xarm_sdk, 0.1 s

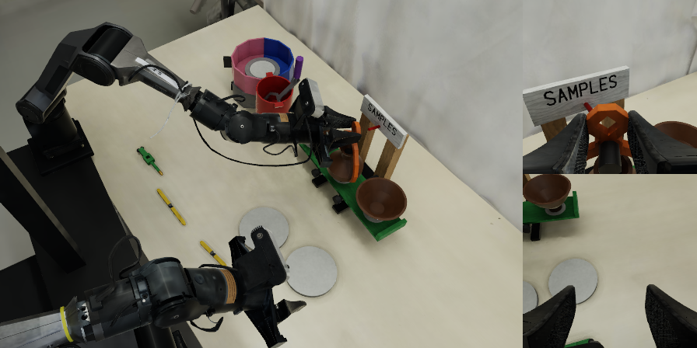R 212 -335 216, 73 -13 -67, -18 -98 0, 56. L 488 -135 217, 90 -38 -21, -39 -92 -1, 32. Camera 48 -518 870, 30 48 -82, 85 -52 1
right.set_servo_cartesian([211.7, -335.0, 215.7, 180.0, -47.7, -10.1])
right.set_gripper_position(476)
left.set_servo_cartesian([488.4, -135.0, 216.9, -178.6, -77.9, -24.5])
left.set_gripper_position(269)

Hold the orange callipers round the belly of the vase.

right.set_servo_cartesian([211.8, -334.9, 215.7, 180.0, -47.7, -10.2])
right.set_gripper_position(481)
left.set_servo_cartesian([500.1, -136.3, 211.5, -181.3, -77.8, -17.9])
left.set_gripper_position(0)
